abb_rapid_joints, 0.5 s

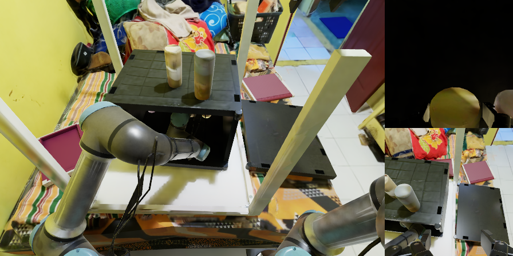R joints -48 -89 -25 -136 72 -142, 389 -240 751, 45 -1 -89, 2 -100 2, 73. L joints 52 -42 93 -197 -68 -194, 796 -17 94, 84 -18 -52, -21 -98 1, 77. Camera -27 -7 907, 62 -1 -79, -1 -100 1
T_ROB_R: MoveAbsJ [-47.7,-88.8,-24.8,-136.2,72.3,-142.0], vmax, fine, tool0;
T_ROB_R: g_MoveTo 72.6;
T_ROB_L: MoveAbsJ [52.4,-42.0,92.7,-197.0,-68.2,-194.5], vmax, fine, tool0;
T_ROB_L: g_MoveTo 77.1;

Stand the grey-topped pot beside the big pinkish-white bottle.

T_ROB_L: MoveAbsJ [44.9,-53.9,107.4,-185.9,-54.1,-209.4], vmax, fine, tool0;
T_ROB_L: g_MoveTo 77.2;
